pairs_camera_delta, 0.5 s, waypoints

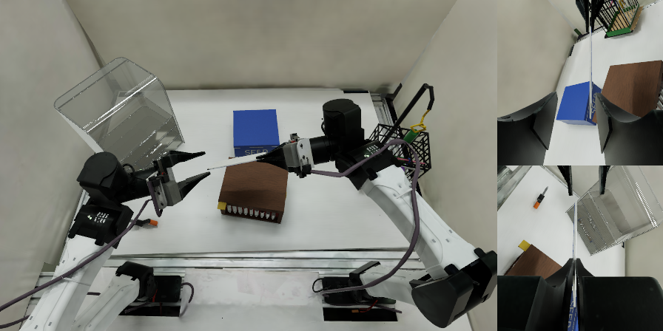R 30 -15 629, -97 19 12, -20 -97 -14, 3. L -106 -2 619, 95 -26 16, 23 95 19, 43. Camera 882, -1 -50 -87

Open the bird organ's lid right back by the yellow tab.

R: position x=+10 y=-48 z=+16 rotation rx=-11.0 ry=-2.4 rz=+10.2 grip=-3 | L: position x=-30 y=+26 z=+26 rotation rx=+1.7 ry=-9.1 rz=-2.9 grip=-5
